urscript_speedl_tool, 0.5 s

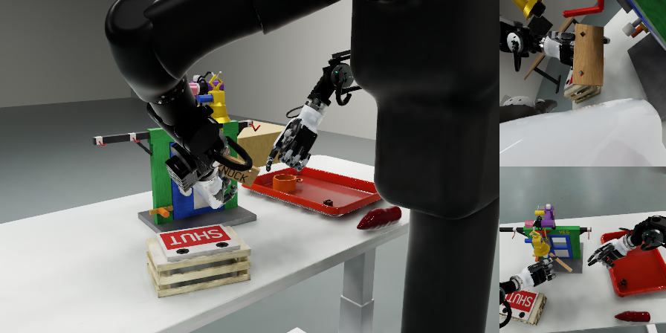R 58 245 997, -57 25 -78, -41 74 54, 61, tips -28 95 193, -34 180 213, -42 112 160, -63 117 152, -84 123 145. L -59 236 939, 31 -27 91, -39 84 38, 49, tips 22 111 189, 23 194 197, 32 129 148, 54 134 141, 75 138 136. Camera 391, 0 25 97, 100 0 0

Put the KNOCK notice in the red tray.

speedl(in_tool([-0.001, 0.001, 0.000, 0.00, -0.01, 0.00]), a=5) # right
rq_move(72) # right
set_thumb([0.000, 0.000, 0.000]) # right
set_index([0.000, 0.000, 0.000]) # right
set_middle([0.000, 0.000, 0.000]) # right
set_ring([0.000, 0.000, 0.000]) # right
set_little([0.000, 0.000, 0.000]) # right
speedl(in_tool([0.065, -0.026, 0.076, 0.28, 0.15, 0.18]), a=5) # left
rq_move(255) # left
set_thumb([0.000, 0.000, 0.000]) # left
set_index([0.000, 0.000, 0.000]) # left
set_middle([0.000, 0.000, 0.000]) # left
set_ring([0.000, 0.000, 0.000]) # left
set_little([0.000, 0.000, 0.000]) # left
